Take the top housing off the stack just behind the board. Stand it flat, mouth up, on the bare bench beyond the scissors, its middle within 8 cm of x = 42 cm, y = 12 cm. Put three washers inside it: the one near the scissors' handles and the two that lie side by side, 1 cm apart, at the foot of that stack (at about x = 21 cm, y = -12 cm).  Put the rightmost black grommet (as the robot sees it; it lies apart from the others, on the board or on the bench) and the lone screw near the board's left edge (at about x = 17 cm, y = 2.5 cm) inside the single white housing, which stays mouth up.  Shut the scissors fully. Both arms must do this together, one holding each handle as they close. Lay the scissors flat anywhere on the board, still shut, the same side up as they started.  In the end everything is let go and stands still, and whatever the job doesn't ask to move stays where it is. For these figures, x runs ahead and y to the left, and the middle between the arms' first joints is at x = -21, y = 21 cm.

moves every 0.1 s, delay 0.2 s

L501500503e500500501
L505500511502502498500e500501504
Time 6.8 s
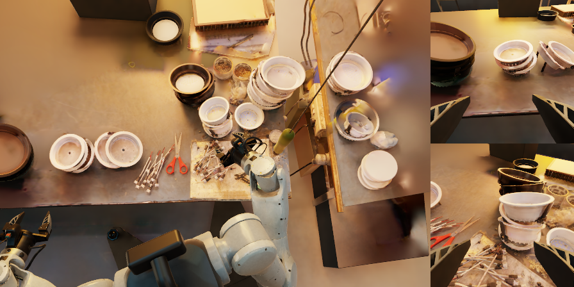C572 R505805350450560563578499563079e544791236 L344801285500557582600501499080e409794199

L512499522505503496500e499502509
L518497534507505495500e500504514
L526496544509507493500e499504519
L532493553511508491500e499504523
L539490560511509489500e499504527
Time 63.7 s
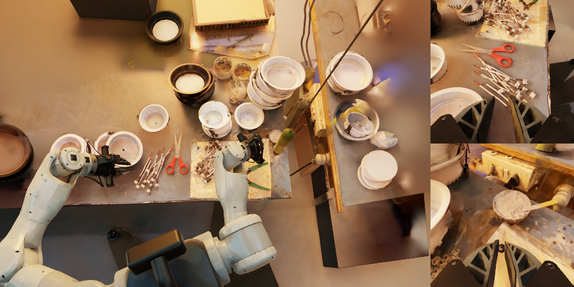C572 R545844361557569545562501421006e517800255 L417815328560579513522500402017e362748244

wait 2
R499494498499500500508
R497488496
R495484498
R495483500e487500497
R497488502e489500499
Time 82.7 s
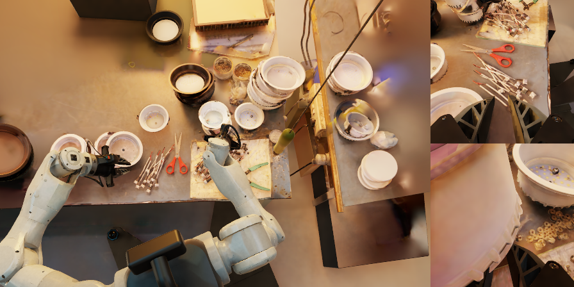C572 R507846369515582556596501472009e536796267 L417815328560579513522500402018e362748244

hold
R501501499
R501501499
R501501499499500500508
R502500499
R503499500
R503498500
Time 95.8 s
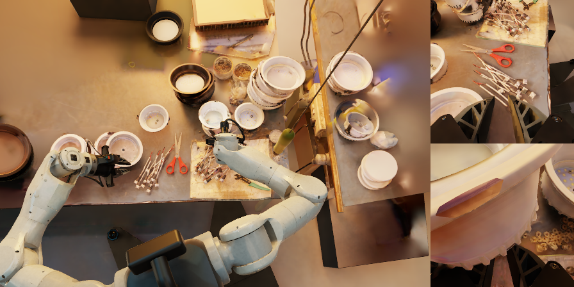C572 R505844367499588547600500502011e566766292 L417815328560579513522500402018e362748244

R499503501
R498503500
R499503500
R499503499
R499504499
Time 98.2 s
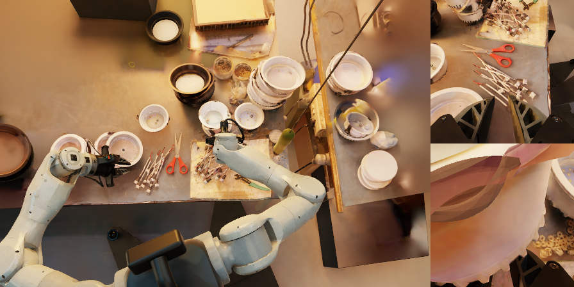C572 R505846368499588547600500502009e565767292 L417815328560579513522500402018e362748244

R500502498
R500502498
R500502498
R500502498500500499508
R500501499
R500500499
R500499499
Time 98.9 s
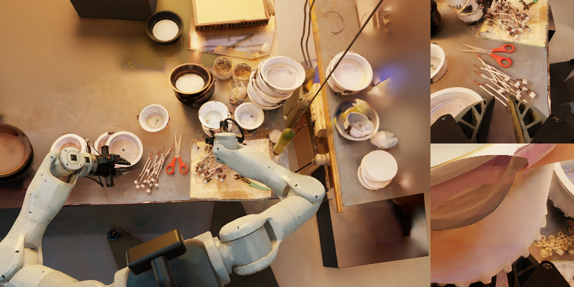C572 R505846368499588547600500501003e565768292 L417815328560579513522500402018e362748244

R500497499
R500495499
R500494499
R500493498
R501492497
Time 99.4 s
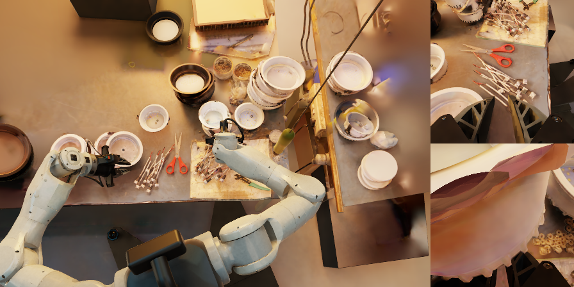C572 R505845367499589546600500501003e565767292 L417815328560579513522500402018e362748244

R500489493
R501486492
R501486492
R502487491
R501492495
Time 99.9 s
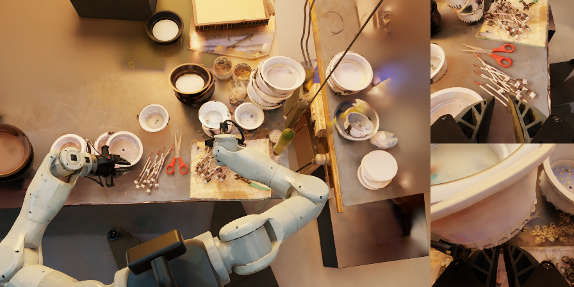C572 R505841363499589546600500502004e567765292 L417815328560579513522500402018e362748244

R501496500
R501498502
R501498502
R501498502
R500498502
hold
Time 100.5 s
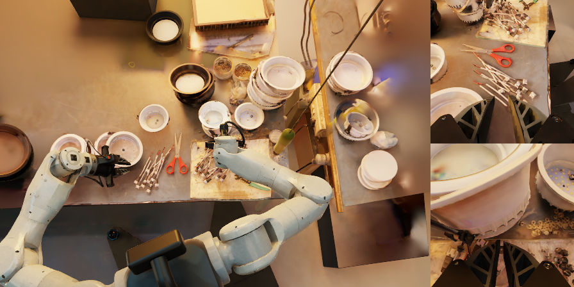C572 R505839361499589546600500502004e569763291 L417815328560579513522500402018e362748244

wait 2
R489494494503497501500
R478490488505495501500
R471491486504494501500
R466491489504494501500
R464490492504494502500
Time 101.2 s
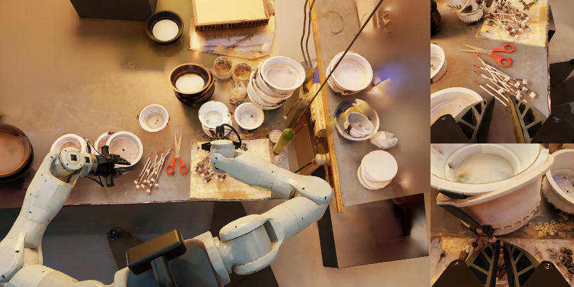C572 R500835359497586550600500506004e568764291 L417815328560579513522500402018e362748244

R462491499502494503500
R463492507500494502500
R463492512500495502500
R463493513499495503500
R463494514498495503500
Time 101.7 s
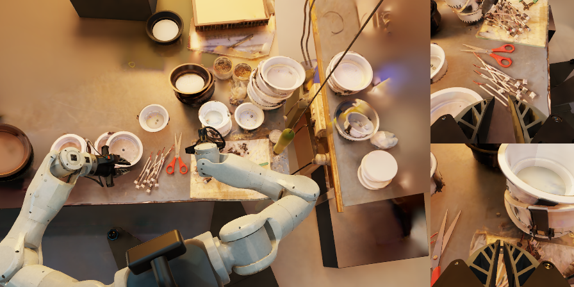C572 R483831359490584553599501516004e560771294 L417815328560579513522500402018e362748244

R463493515498495502500
R476495509499497502500
R476496510500498502500
R471499512499497500500
R463496514499495501500
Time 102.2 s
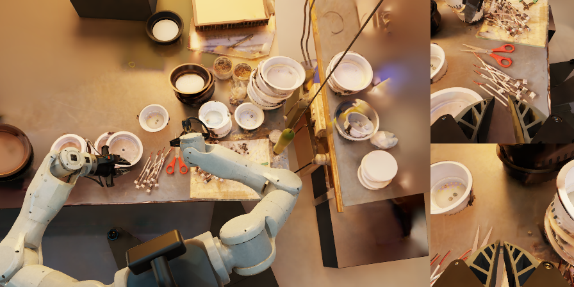C572 R468829365484585550597505523004e548776300 L417815328560579513522500402018e362748244

R476496509500497501500
R477498510500498500500
R472501513
R464499515499497500500
R462500515499496500500
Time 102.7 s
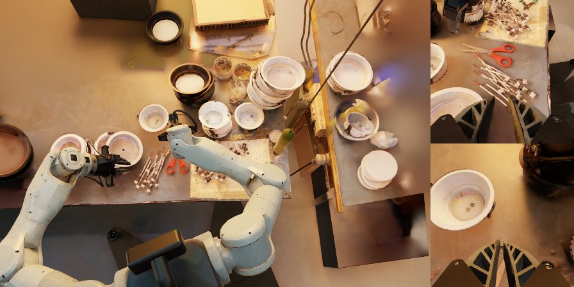C572 R456829371482586548596504528004e536777305 L417815328560579513522500402018e362748244

R463500515500498499500
R463501515501498499500
R465505514500497499500
R473508513
R482506509
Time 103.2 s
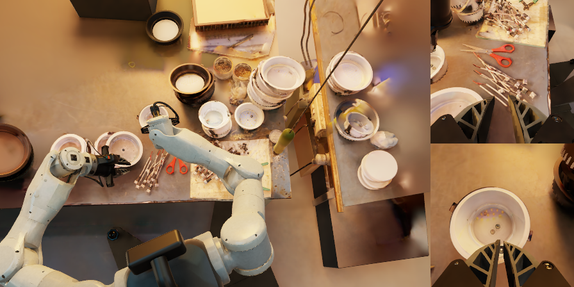C572 R439831379482586547595503532004e519775311 L417815328560579513522500402018e362748244

R488508506
R492511506
R494512505
R496508503
R497506502
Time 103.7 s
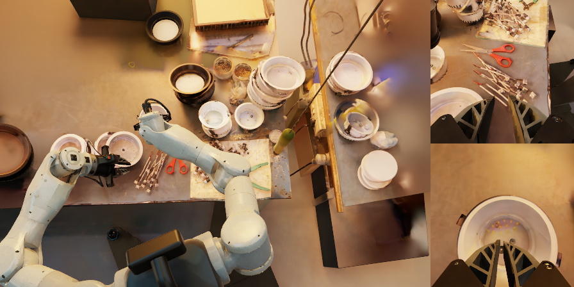C572 R432836383482587547594503533004e509773312 L417815328560579513522500402018e362748244

R497506503
R498506503
R498505502
R498504502
R498504501
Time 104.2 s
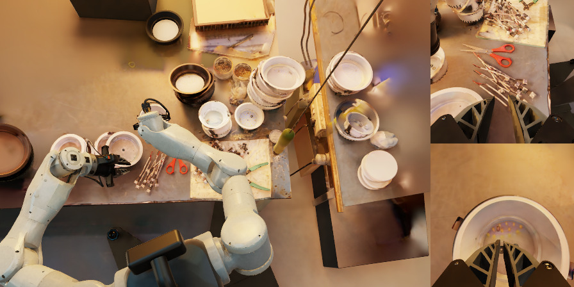C572 R431839385482587547594503533004e506772312 L417815328560579513522500402018e362748244

R498505501
R499504501
hold
hold
hold
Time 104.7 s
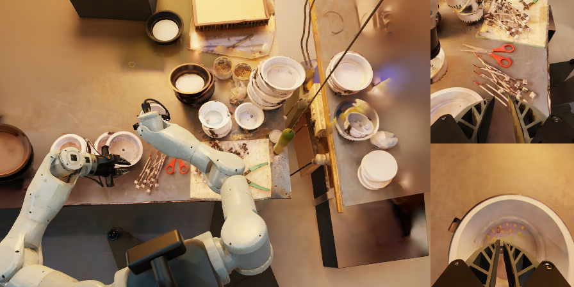C572 R430841386482587547595502533004e505772312 L417815328560579513522500402018e362748244

hold
R499500500500500499514
R500500500501500499508
hold
hold
R501502500
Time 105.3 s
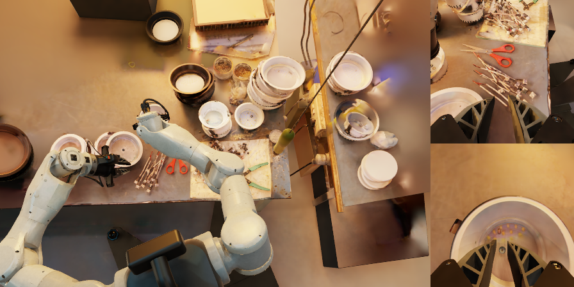C572 R430840386482586547594502533013e504772313 L417815328560579513522500402018e362748244

hold
hold
R501490496500500501506
R504480493500500500506
R505478494
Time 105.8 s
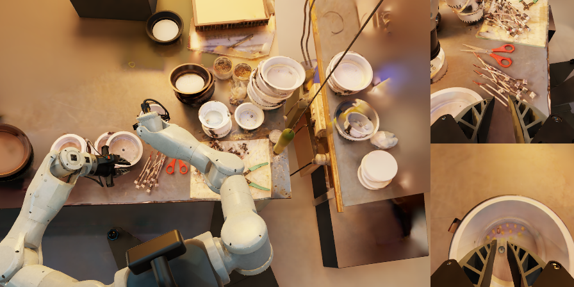C572 R430840385482586547595501533013e505772312 L417815328560579513522500402018e362748244

R505480494
R503489497
R502498500
R502501500
hold
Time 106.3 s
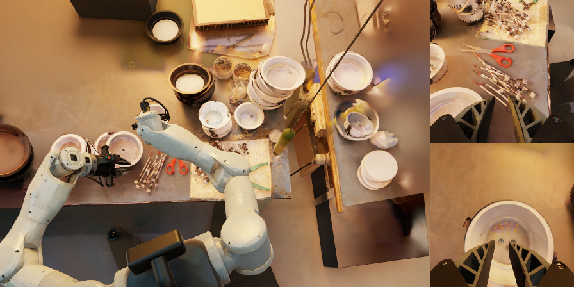C572 R431832383482586547594501533017e509773313 L417815328560579513522500402018e362748244

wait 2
R500501500500500501500e501500500
R498501500500499502500e503502499
R497501501501499504500e504504497
R495501502502498506500e506506496
R495502502502498507500e508507495
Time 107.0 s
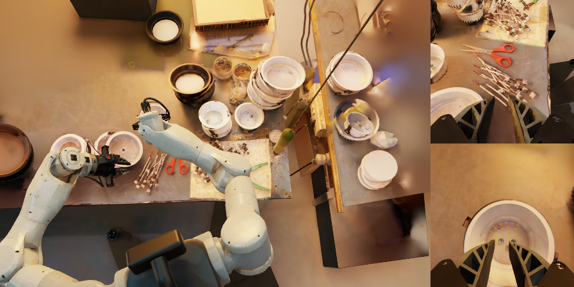C572 R431832383480586547594503534017e510773312 L417815328560579513522500402018e362748244

R495502503502498508500e509508493
R494501503503497510500e511510492
R494500503505496511500e514511490
R496499502505495511500e515512489
R498498501506494510500e516512487
